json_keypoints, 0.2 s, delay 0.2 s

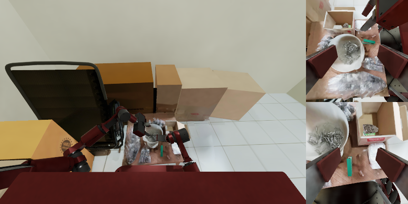R 480 -114 150, 43 -5 -90, -8 -100 2, 63. L 509 30 228, 1 -57 -82, -100 -2 0, 73. Base. Camera 93 0 949, 71 0 -70, 0 -100 0
{"right": {"points": [428.2, -107.3, 257.5, 483.5, -72.6, 148.7, 476.9, -155.0, 150.5]}, "left": {"points": [507.5, 98.8, 326.4, 462.2, 28.9, 228.3, 555.3, 31.0, 228.0]}, "base": [0.0, 0.0, 0.000]}

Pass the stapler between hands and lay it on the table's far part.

{"right": {"points": [357.0, -76.4, 170.3, 422.2, -39.8, 67.9, 416.8, -121.5, 68.0]}, "left": {"points": [507.5, 98.6, 326.5, 462.6, 28.7, 228.4, 554.9, 30.8, 228.1]}, "base": [-0.2, -0.1, 0.000]}
